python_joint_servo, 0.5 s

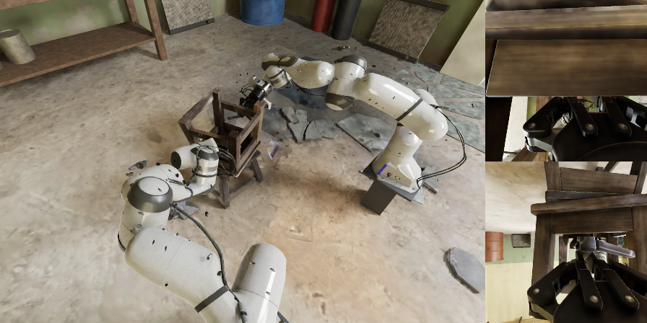R joints 37 67 -49 -76 113 79 -126, 693 -151 387, -10 94 -33, -99 -10 2, 16. L joints 26 75 -64 -106 -13 178 94, 626 36 334, 21 -85 -48, 97 24 0, 34. Camera -89 596 1214, 48 -47 -74, -69 -72 0
right.servo_j([0.653, 1.174, -0.860, -1.318, 1.978, 1.375, -2.202])
right.gripper.move(0.016)
left.servo_j([0.451, 1.303, -1.112, -1.849, -0.234, 3.109, 1.646])
left.gripper.move(0.034)

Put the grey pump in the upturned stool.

right.servo_j([0.688, 1.121, -0.746, -1.384, 2.050, 1.430, -2.252])
right.gripper.move(0.005)
left.servo_j([0.729, 1.336, -1.222, -2.090, -0.213, 3.123, 1.724])
